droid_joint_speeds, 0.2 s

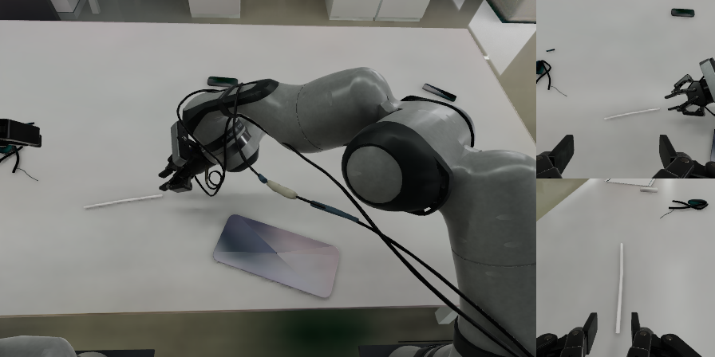R joints 23 50 24 -94 65 149 -122, 483 246 76, -14 78 -61, 98 18 0, 40. L joints 8 -64 4 -162 -2 127 10, 351 402 409, 49 0 -87, 0 -100 0, 89. Camera -1 3 846, 54 -5 -84, -2 -100 4

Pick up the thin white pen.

[0.06, 0.15, 0.00, 0.13, 0.01, 0.05, -0.03, 0.75, 0.00, 0.00, 0.00, 0.00, 0.00, 0.00, 0.00, 0.00]
